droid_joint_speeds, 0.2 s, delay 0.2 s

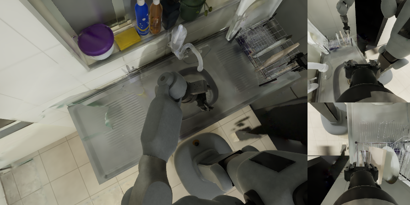R joints -89 -49 11 102 38 0 -46, 343 -537 166, -1 -15 -99, 100 -1 -1, 38. L joints 120 50 -76 -95 -75 0 66, 388 15 312, -29 -66 -69, -91 41 0, 85. Camera 362 340 1076, 17 -10 -98, -46 -89 1

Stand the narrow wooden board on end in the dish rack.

[0.39, -0.20, -0.06, 0.11, 0.13, 0.10, -0.28, 0.63, 0.00, 0.00, 0.00, 0.00, 0.00, 0.00, 0.00, 0.15]
